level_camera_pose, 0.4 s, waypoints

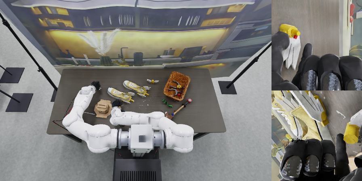R -138 1306 519, 13 99 8, 21 5 -98, 34, tips -2 -136 203, 2 -173 196, 2 -128 109, 15 -127 98, 24 -125 89. L -399 1285 718, -55 81 21, 51 13 85, 33, tips -17 138 193, -9 175 188, -18 123 105, -6 123 92, 0 126 80. Camera 1347, 1 88 47, 100 -2 0
R466827380513599508521505402034t500500500i500500500m500500500r500500500l500500500 L400821429445581521551513585033t500500500i500500500m500500500r500500500l500500500

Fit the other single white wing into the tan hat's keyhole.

R466827380513599508521505402036t501500500 L395825432445581520551513585033
